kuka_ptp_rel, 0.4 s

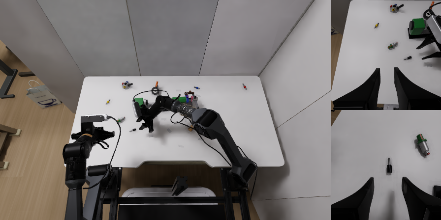R joints 47 140 -106 44 50 -87, 271 170 62, -22 60 -77, 95 32 -3, 45. L joints 7 31 -34 -3 57 4, 168 317 257, 63 3 -77, 5 -100 0, 22. Camera -126 32 1012, 46 0 -89, 0 -100 0

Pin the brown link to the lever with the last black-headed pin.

R: PTP_REL {A1 0.02, A2 0.86, A3 -0.85, A4 0.63, A5 0.09, A6 -0.85}
R: GRIP(46.4)
L: PTP_REL {A1 -1.38, A2 -0.17, A3 -0.01, A4 0.98, A5 0.13, A6 -1.59}
L: GRIP(24.7)
